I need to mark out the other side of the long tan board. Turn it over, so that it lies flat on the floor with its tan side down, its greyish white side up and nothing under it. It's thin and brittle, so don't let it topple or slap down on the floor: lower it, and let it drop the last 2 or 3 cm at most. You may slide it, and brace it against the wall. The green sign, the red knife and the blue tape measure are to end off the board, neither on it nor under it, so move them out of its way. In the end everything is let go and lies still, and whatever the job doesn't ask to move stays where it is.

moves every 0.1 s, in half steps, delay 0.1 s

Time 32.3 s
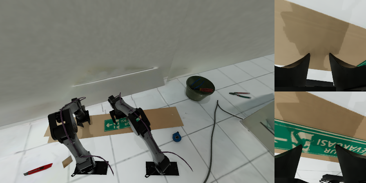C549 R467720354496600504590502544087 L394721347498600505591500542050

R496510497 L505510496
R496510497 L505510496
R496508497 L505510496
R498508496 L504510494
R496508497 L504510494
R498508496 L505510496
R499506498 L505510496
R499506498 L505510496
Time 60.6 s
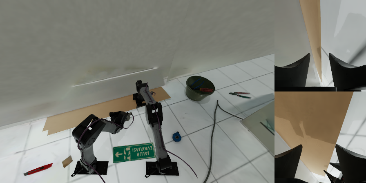C549 R499712394493599513531514406087 L444714367468551580515586451050

R484408577538514515500 L504498549501508497500
R484408577538514515500 L509492536501506497500
R484408577538514515500 L514486524500506496500
R491426558532510511500 L517482516502506495500
R497444539523508506500 L514480515502506495500
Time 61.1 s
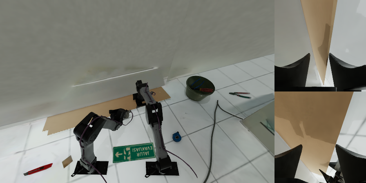C549 R499712394493599513531514406087 L443714373468552579514585450050

R504466518514504502500 L514468515505506496500
R513478498508500498500 L512456516506506495500
R524466466516498501500 L514438520508504494500
R535456434524498504500 L511412526513502494500
R546438406535498507500 L510398531516500492500
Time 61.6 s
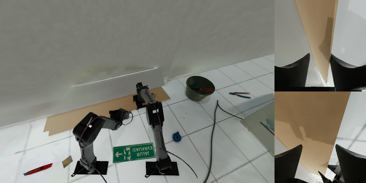C549 R500717390492599515532517407087 L443715371469557576512582444051

R547414406546500511500 L510396533518500491500
R543408419544500512500 L510412531519500493500
R539418439539500512500 L512430530519500493500
R529442473526502507500 L512442525517502494500
R521458492515500504500 L512446525517502494500
